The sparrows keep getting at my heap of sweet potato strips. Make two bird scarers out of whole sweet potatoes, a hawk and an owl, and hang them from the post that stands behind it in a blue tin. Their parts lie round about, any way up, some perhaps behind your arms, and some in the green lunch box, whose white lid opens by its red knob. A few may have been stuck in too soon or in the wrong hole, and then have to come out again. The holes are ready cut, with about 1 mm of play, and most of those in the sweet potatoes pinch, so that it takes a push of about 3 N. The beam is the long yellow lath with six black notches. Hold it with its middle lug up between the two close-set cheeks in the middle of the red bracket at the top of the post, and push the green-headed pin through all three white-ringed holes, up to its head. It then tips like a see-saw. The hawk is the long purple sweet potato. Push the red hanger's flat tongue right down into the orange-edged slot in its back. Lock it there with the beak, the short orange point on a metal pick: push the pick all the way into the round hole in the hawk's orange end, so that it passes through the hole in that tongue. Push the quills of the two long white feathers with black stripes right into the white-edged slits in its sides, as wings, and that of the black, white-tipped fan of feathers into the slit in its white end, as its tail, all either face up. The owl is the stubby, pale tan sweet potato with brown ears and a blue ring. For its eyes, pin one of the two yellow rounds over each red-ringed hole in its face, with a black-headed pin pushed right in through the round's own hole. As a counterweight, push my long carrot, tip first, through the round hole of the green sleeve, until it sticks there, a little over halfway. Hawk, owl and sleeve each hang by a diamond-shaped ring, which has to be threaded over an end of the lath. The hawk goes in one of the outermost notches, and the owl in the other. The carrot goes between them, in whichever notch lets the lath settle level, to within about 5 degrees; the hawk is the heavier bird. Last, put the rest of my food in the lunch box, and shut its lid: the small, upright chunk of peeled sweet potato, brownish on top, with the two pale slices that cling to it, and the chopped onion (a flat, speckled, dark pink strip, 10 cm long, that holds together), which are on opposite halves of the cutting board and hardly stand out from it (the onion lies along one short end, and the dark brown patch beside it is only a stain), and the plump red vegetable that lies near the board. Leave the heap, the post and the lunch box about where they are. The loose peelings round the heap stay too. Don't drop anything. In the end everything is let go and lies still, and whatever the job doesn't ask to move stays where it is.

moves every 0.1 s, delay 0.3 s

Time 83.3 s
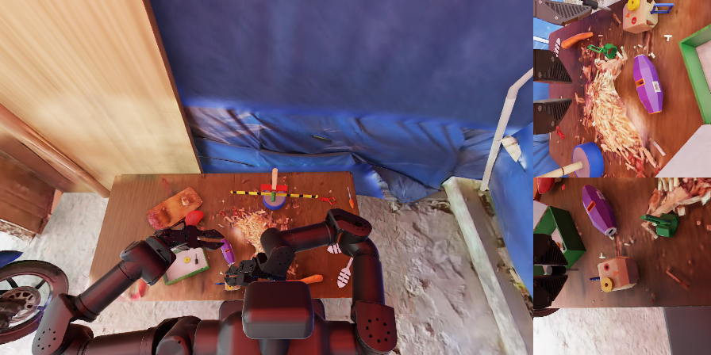C564 R462780286445583504488497401011e570719309 L456766318568573510489496599019e372702238

R500505493501497498490
R500506497
R500507499
R500509498
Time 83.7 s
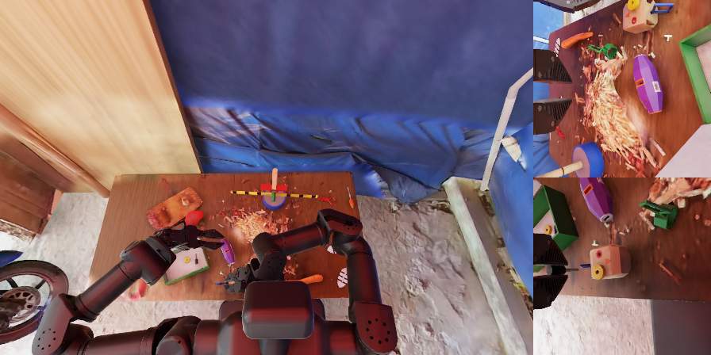C564 R462783280449586502496500400012e564719310 L456766318568573510489496599019e372702238

R500508498
R500508498
R500507498499499499490
R500506498e499498501
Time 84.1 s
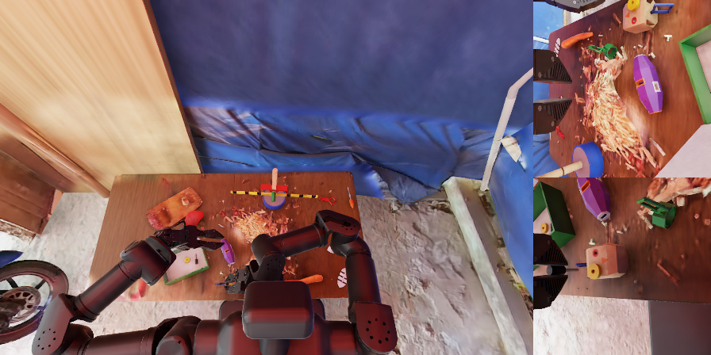C564 R461786280449586502497501400012e563720309 L456766318568573510489496599019e372702238

R500503500
hold
hold
hold
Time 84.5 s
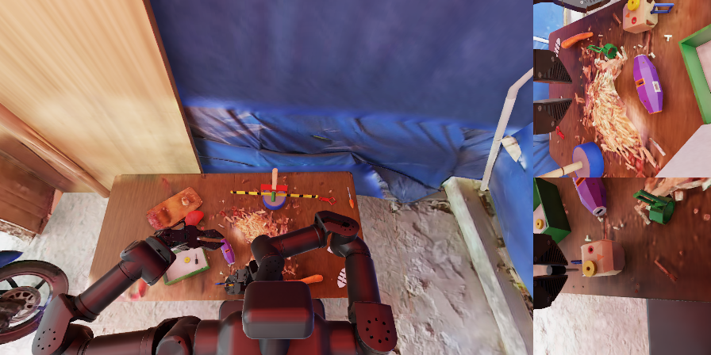C564 R461788279450587501498499400012e562720309 L456766318568573510489496599019e372702238

hold
R501501501501500494490
R501502501501500487490
R498501501501499484490
R498500503501500492490
R499500503
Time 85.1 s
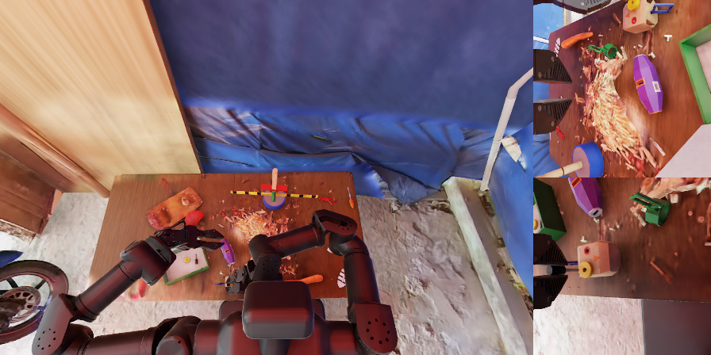C564 R462789279456590501498499400012e560718310 L456766318568573510489496599019e372702238

hold
hold
hold
R501501499500493502490 L500500499496503500500
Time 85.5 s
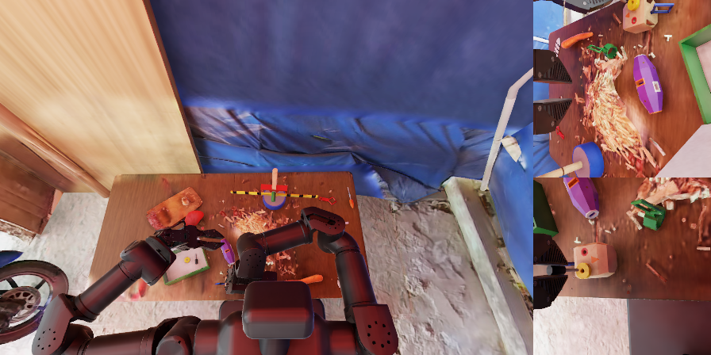C564 R462789280464593501498500400012e551714310 L456766318568573510489496599019e372702239

R501502499499487505490 L500501499493507499500
R500501499498485506490 L498500502492508499500
R499500499498484506490 L498501501490508499500
R499500498499484507490e515490506 L499502500490509499500
R500500498499484507490e517483508 L498502500490508499500
R504501502501491503490 L498503499494504500500
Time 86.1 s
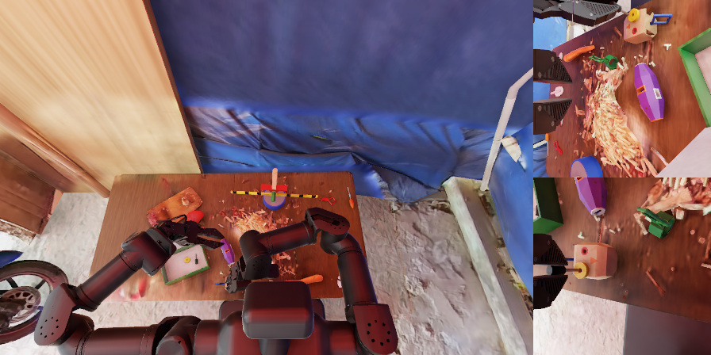C564 R462790280460591493516499401012e554716310 L457765317569573497499506600019e373700245

R503501502 L498503500
L499502499
L500502499
L500502499
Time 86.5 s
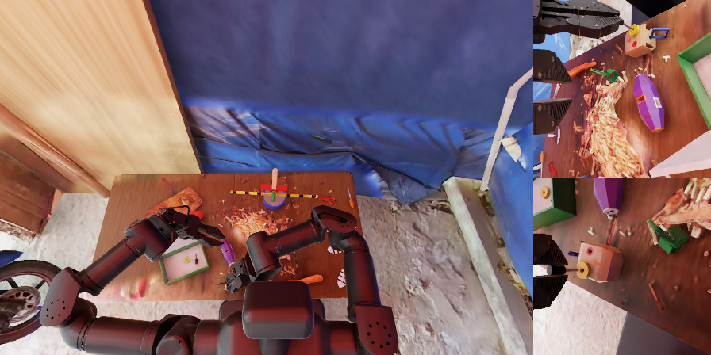C564 R462790280455588485532500405012e559713312 L456765317568571484507516598019e374697254

L499502499
L499502499
L499502499
L499502499
L499502499
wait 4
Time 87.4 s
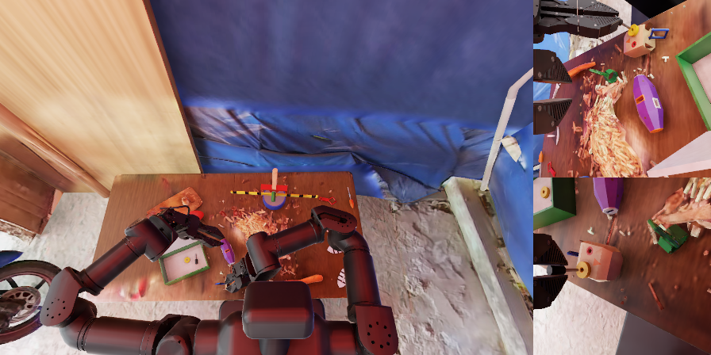C564 R462790279455588485532500405012e559713312 L456766317568571483507516598019e374697254

R500500500499500500490
hold
R500501502
R500503503
R500504502
R500505502
R500505502
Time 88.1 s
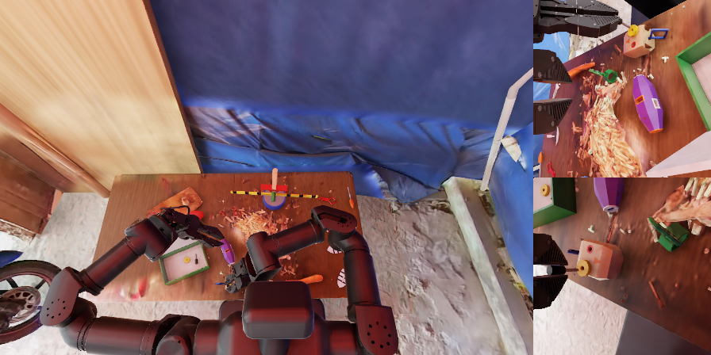C564 R462790279455588484532500405012e559713312 L456766317568571483507516598019e374697254

R501504502
R501504502
R501504503
R501505503
